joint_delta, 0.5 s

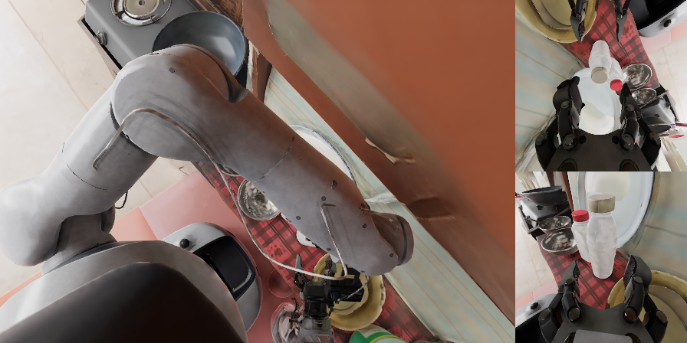R joints -115 -64 86 -116 -78 -34 -5, 321 -101 125, 64 76 -13, 77 -64 0, 83. L joints 138 94 -149 -86 -3 -50 -46, 351 -58 247, 0 0 -100, -78 63 0, 65. Camera 226 36 875, 15 20 -97, 80 -60 0

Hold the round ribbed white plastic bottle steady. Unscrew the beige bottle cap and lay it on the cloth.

R613439419560474524556495 L562507516515563524524496
